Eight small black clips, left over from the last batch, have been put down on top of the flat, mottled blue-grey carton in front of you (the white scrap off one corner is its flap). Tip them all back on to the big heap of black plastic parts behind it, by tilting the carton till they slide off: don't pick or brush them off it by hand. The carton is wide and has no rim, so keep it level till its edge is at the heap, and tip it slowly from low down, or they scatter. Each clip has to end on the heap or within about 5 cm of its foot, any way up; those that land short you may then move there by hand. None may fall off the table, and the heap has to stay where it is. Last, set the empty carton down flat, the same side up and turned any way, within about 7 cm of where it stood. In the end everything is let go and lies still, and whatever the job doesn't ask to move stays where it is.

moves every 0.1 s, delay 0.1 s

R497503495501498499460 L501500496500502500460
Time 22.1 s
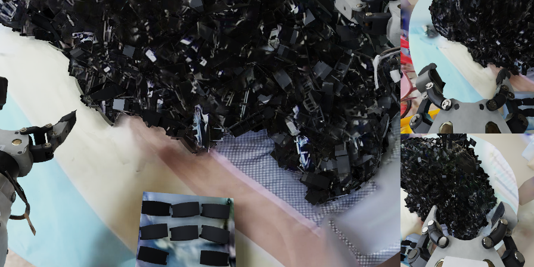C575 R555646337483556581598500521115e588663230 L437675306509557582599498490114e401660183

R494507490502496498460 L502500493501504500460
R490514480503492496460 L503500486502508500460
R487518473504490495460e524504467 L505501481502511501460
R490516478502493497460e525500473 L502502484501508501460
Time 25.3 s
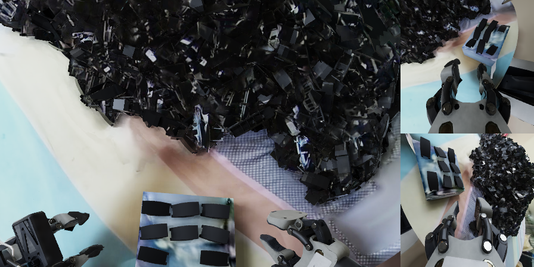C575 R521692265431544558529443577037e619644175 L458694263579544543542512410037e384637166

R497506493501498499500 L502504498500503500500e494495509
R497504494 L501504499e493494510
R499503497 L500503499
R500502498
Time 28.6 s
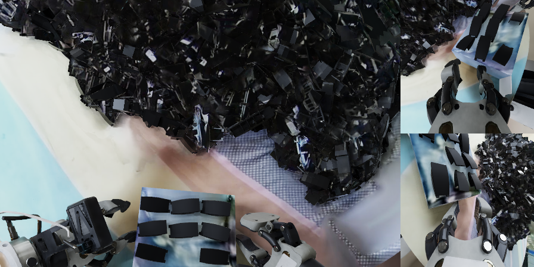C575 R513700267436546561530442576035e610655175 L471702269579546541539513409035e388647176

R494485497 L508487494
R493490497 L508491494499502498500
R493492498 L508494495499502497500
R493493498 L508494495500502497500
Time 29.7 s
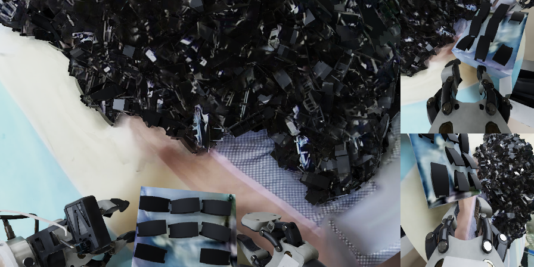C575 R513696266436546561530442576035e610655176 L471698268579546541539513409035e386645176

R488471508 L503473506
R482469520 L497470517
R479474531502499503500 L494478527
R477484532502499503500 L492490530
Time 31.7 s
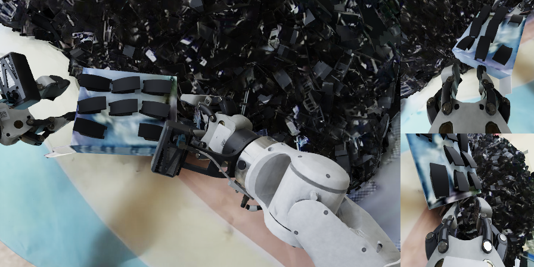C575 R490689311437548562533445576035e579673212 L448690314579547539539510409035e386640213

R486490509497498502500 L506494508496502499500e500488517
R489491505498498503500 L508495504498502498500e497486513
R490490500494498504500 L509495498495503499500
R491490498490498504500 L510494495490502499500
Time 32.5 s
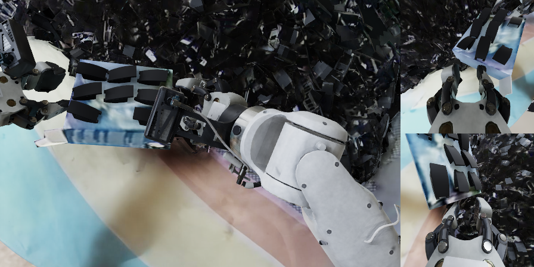C575 R489687314437560549534465587035e571672220 L447687316578555528540489409035e386632222

R490488499495498504500 L509495497494503499500
R492490500496499503500 L511495497495503499500
R492491500497499503500 L511496497496502499500
R492491500498498503500e501496509 L511496497497502498500
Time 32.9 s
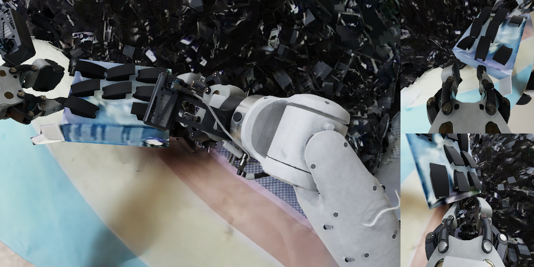C575 R488686314436563544535473590035e569671223 L446687316578559523541482410035e387629226

R492491499498498503500e503496509 L511496497497502498500e502492508
R492492499498498502500 L512496497497503498500e502491509
R491492498498498502500 L511495497497503499500
R491492498498498503500 L511495498498502498500
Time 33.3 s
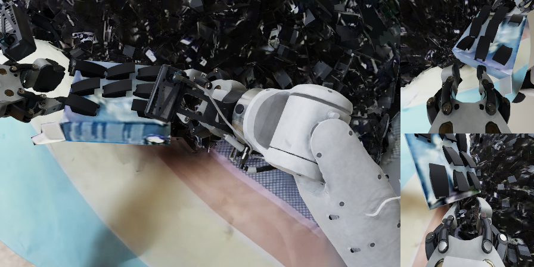C575 R488685314436565542535476591035e569670225 L447687316578560520540478411035e387627228

R491492498498499503500 L511495498498502498500
R492492499498499503500 L511496497497502498500
R492492499498498503500 L511495498497503498500
R492492499498498502500 L512495498498503498500
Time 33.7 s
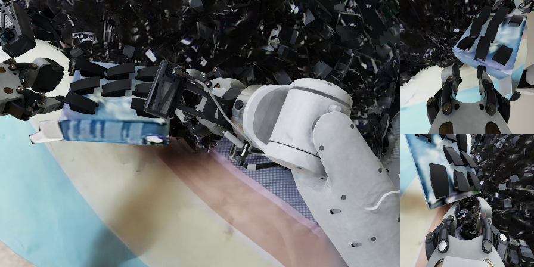C575 R488685314435566539535480592035e568670226 L446686316578560518541474412035e387625229

R492492499498499502500 L512495498498503499500
R492491499498499503500e501496507 L511496498497502498500
R492491500498499503500e502496508 L511495498498502498500
R492493499498498502500 L512496497498503498500
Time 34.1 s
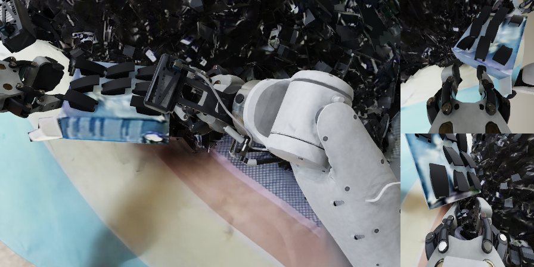C575 R488685314435567536535484592035e568668229 L446686316577562516541471414035e388624231

R492494499498498502500 L512496498498503498500
R492493499499498502500 L512495498498503498500
R492492499 L512495498499503498500
R492492498501499503500 L512495498500503498500
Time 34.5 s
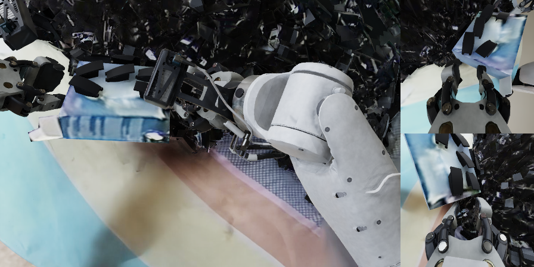C575 R488685315436568535535486593035e568668230 L446686316577562514541469414035e388622232

R492493498501499503500 L512496498500502497500
R491493498501499503500 L511496498500502497500
R492493498 L512496498500502497500
R492493498 L512495497500503497500
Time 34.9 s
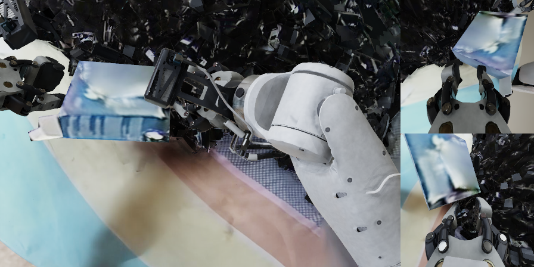C575 R488685315435568535535486592035e568668230 L446686316577562514541468414035e389622233

R492493498 L512495498501503498500
R491493498 L511495498501503498500
R491493497 L511495497500502497500e502505500
R491493497 L511495497500502497500e502506500
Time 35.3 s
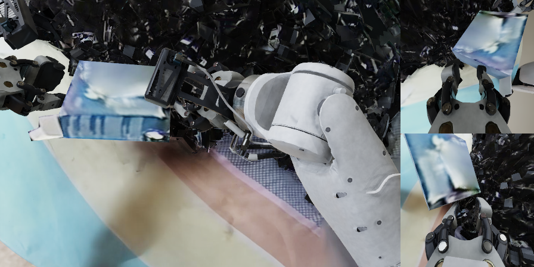C575 R488684315435568535536486592035e568668230 L446686316577562514541469414035e389622233

R492493498 L512496497500502497500
R492494498 L512496497501503498500
R492494498 L512496498501503498500
R492494497 L512496498500503497500
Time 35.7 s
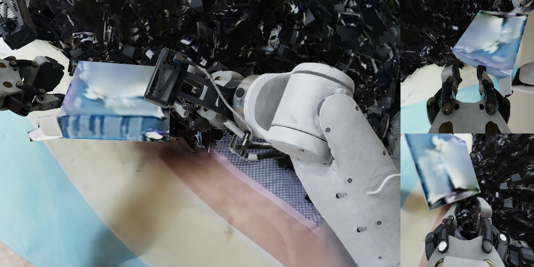C575 R488684315435568535536486592035e568668230 L446686316577562514541469414035e388622233

R492494498 L512495497500502497500
R492494498 L512495497500503497500
R492494498 L512495498500503497500
R492494497 L512495498500503497500
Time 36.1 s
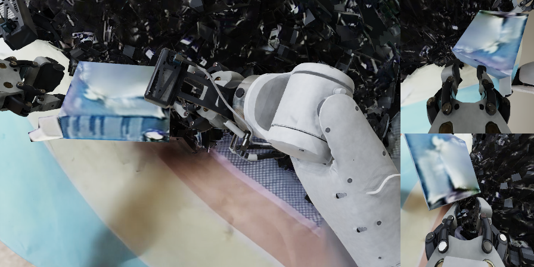C575 R488685315435568535536486592035e568668230 L446686316577562514541469414035e388622233

R492494497 L512495498501502497500e502506500
R492493498 L512494498501502497500e502507499
R492494498 L512495497500503497500
R492494498 L512496497500503498500
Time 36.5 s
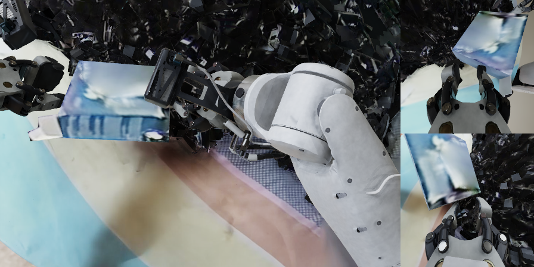C575 R488684315435568535536486592035e568668230 L446686316577562514541469414035e388622233

R492494497 L512496498500503498500
R492494497 L512495498500502497500
R492494498 L512495498500502497500
R492494498 L512495498501502497500
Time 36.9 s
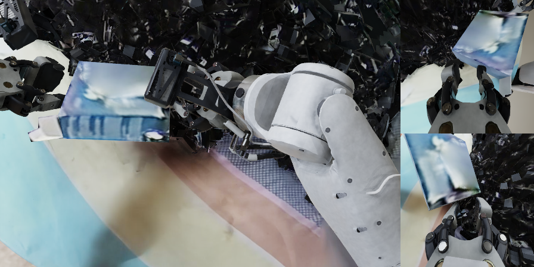C575 R488684315435568535536486592035e568668230 L446686316577562514541468414035e388621233

R492494498 L512495498501503497500
R492494498 L512495497500503498500
R492494497 L512495497500503498500e503505500
R492494497 L512495498500502497500e502506500
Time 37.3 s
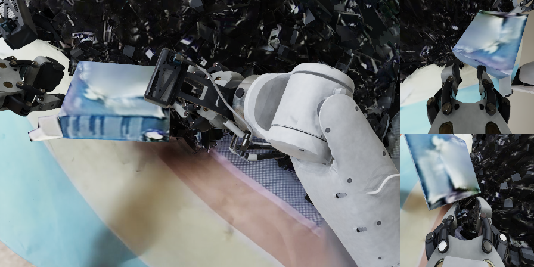C575 R488684315435568535536486592035e568668230 L446686316577563514541469414035e388621233

R492494498 L512496498501502497500
R492494498 L512496497501503497500
R492494498 L512495497500503497500
R492494497 L512495497500503498500
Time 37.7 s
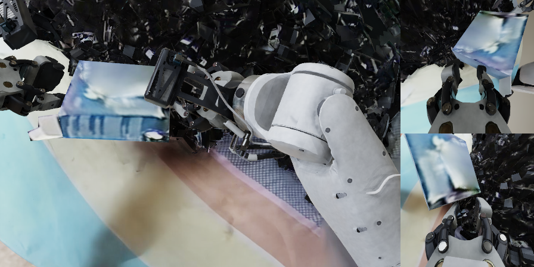C575 R488685315435568535536486592035e568668230 L446686316577562514541469414035e389622233

R492494497 L512495498500503497500
R492493498 L512495498500502497500
R492493498 L512495498500502497500e502506500
R492494497 L512494498501502497500e502507499
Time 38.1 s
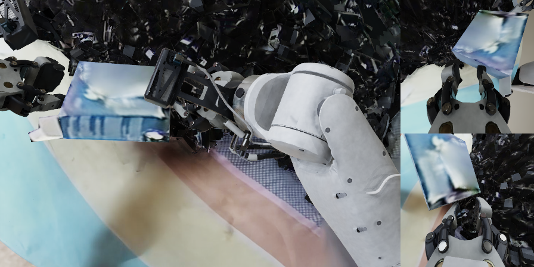C575 R488685315435568535536486592035e568668230 L446686316577563514541469414035e389621233

R492494497 L512495498501502497500
R492493498 L512495497500503497500
R492493498 L512495497500503498500
R492493498 L512495498500503497500
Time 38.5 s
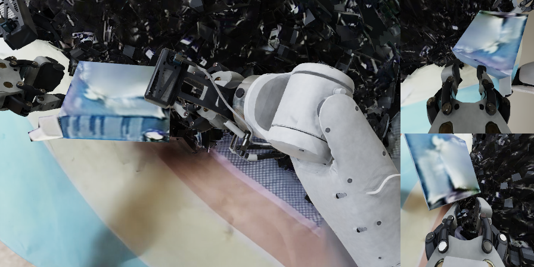C575 R488685315435568535536486592035e568668230 L446686316577562514541469414035e389622233

R492494498 L512495498501502497500
R491494497 L512495498501502497500
R491493497 L511495497500503498500
R492493498 L511495497500503498500
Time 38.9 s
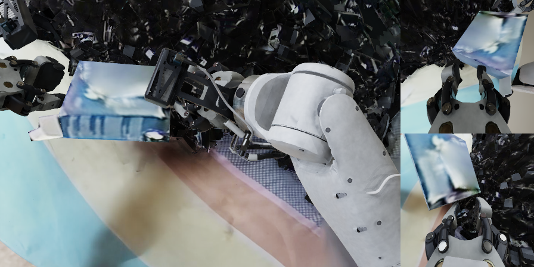C575 R488685315435568535536486592035e568668230 L446686316577562514541469414035e389622233

R491493498 L512495498500502497500e502505500
R491494497 L512496498500502497500e502506500
R492494497 L512496498501502497500
R495494490502498502500 L515496490503503497500
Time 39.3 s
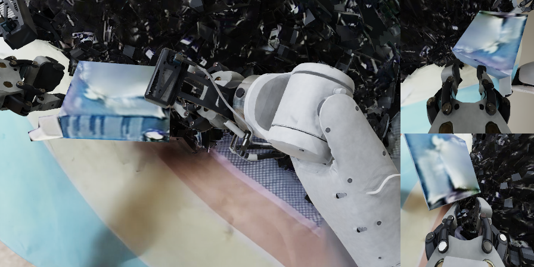C575 R488685315435568535536486592035e569668228 L446686316577562514541469414035e387622231

R498493482504498501500 L519495481504503497500
R502495472507498501500 L523496471506502497500
R505496466509497502500 L526497465508503496500
R505498464508497502500 L525497463508504496500
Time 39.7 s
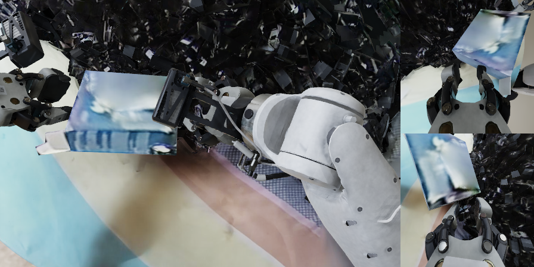C575 R493684307436565541535477591035e574671220 L451686308577560520541477412035e383622224

R505498464508498501500 L525497463507503496500
R506497464508498501500 L526496462508503496500
R507498462508497501500 L526497460508503497500
R502497474505498502500 L521496472504503497500
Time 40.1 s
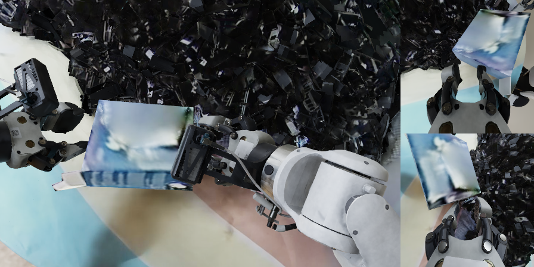C575 R498684294436560548534466588035e584672206 L457687296577557527541488410035e377621213

R503497474505498502500 L521496472504503496500
R506495469508498502500 L524495468508502496500
R508498461508497501500 L526497459508503497500
R502498473504497501500 L520497469504504497500
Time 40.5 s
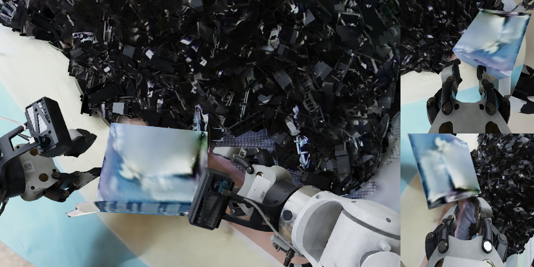C575 R504685283436555553532457584035e595668192 L462687285578553533540498409035e374619205

R503499474504498501500 L520498469503503497500
R506496469508498502500 L523497466507502496500
R508500461507497501500e534470466 L525499457507503496500
R503499473504498501500e522479481 L519498469503503497500
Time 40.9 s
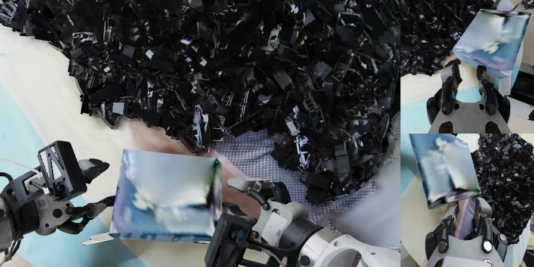C575 R509685273436550558532448580035e604661182 L467688275578549538540507409035e372618201

R501510478504498501500 L518509475503503497500
R502519479507498501500 L518519477507503497500
R503527475504497500500 L518524473504503497500
R499525483 L514521482501502497500
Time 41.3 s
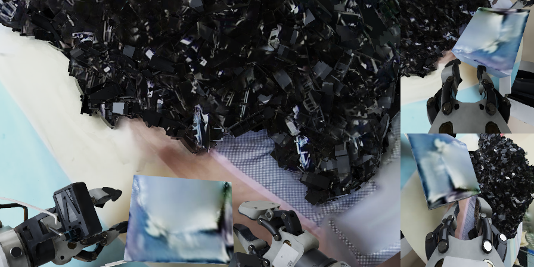C575 R512693267435545561530441575035e610655176 L470696268579546541539514409035e373620199

R496522492 L511518491500502497500
R495517497 L510515496500502497500
R494512498 L509512496
R494508499 L509509496
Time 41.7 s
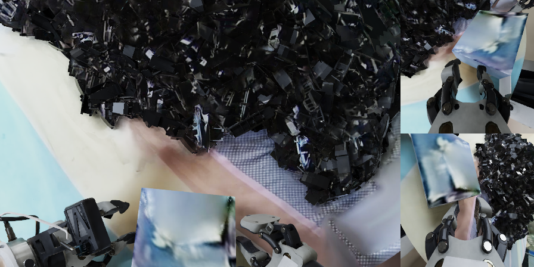C575 R512701266435546561530442576035e610654175 L471703268579545541539514409035e374625200

R494504499 L509505496
R494502499 L509503496
R494502499 L509503496
R494503499 L509504496
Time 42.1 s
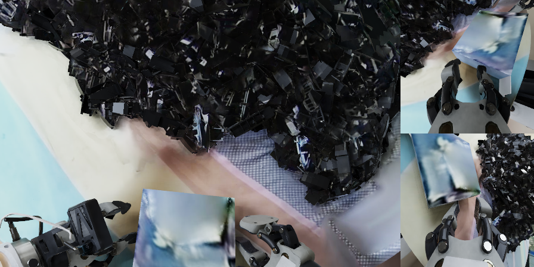C575 R512704266435546561530442576035e610655175 L471706268579545541539514409035e375627201

R494503500 L509504496
R494502500 L509503496
R494498499 L509500495
R494496499 L509497495
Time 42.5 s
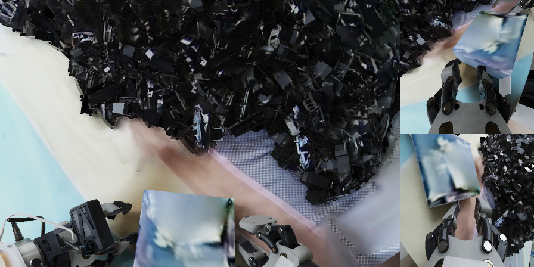C575 R512707266435546560530442576035e609656175 L471709268579545541539514409035e376628202

R494495499 L509496495
R494495499 L509496495
R494495499 L509497495
R494495499 L509496495
R494495499 L509496495
R494495499 L509496495
R497497501 L506499497
R501500502 L503502499
R506499501 L499502498
R510499500 L495500497
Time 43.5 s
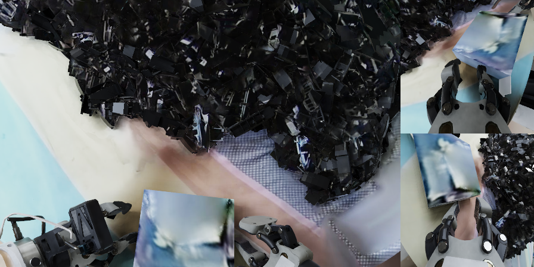C575 R513707266433545560530443576035e610654175 L471709268581543540538513408035e376628201

R516494498501500500509 L487495497500501500509
R520489496500500500509 L480492498499500501509
R523481497500500500540 L477483501500500501540
R525474499501500500540 L476474504501500500540
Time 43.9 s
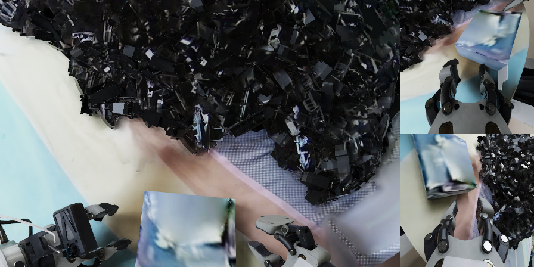C575 R522701265433544560530443576065e618646175 L463704267581544539538512408066e373621198

R524472500501500500540 L476471505501500500540
R522473499500500500540 L479472504500500500540
R515478499500500500533 L485477504500500500532
R510483499500500499519 L490482503501500500517
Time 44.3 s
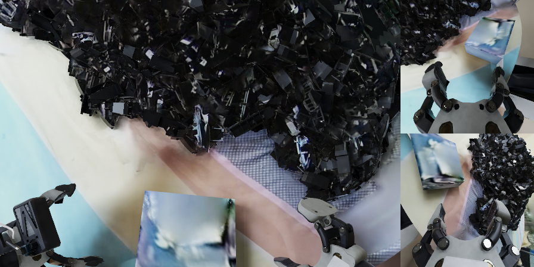C575 R529692265434544560531443576114e624636176 L455695268581544539538512408115e371614195

R505491499500500500506 L497490501501501500505
R501496500 L500496501
L501498501
hold
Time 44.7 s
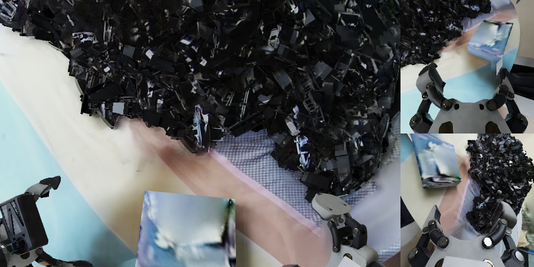C575 R530690265433544560531443576119e626632176 L454693268581544539538512408119e370611194

hold
hold
hold
hold
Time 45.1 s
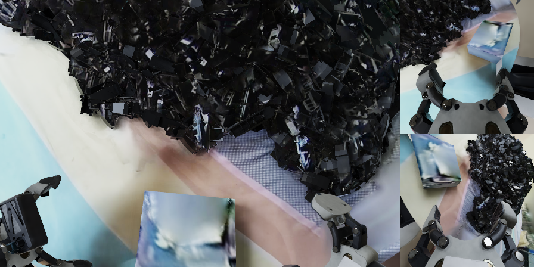C575 R530690265433544560531443576119e626632176 L454693268581544539538512408119e370611194

hold
hold
hold
hold
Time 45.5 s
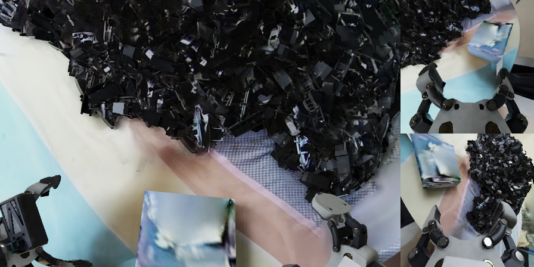C575 R530690265433544560531443576119e626632176 L454693268581544539538512408119e370611194

hold
hold
hold
hold
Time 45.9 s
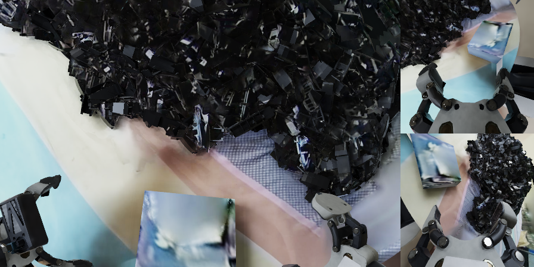C575 R530690265433544560531443576119e626632176 L454693268581544539538512408119e370611194

done
